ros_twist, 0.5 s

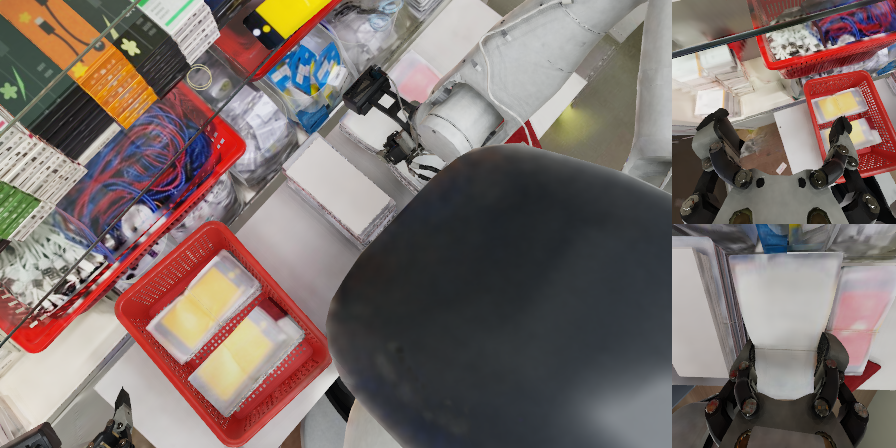R 320 -270 74, 34 1 -94, 2 -100 -1, 81. L 359 334 224, 79 -25 -56, -29 -96 1, 120. Camera 169 49 1100, 13 -14 -98, -74 -67 0

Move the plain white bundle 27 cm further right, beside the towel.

right_twist: {linear: {x: -0.012, y: -0.207, z: 0.001}, angular: {x: 0.00, y: 0.00, z: 0.00}}
right_gripper: {position: 0.040}
left_twist: {linear: {x: 0.000, y: 0.000, z: 0.000}, angular: {x: 0.00, y: 0.00, z: 0.00}}
left_gripper: {position: 0.120}
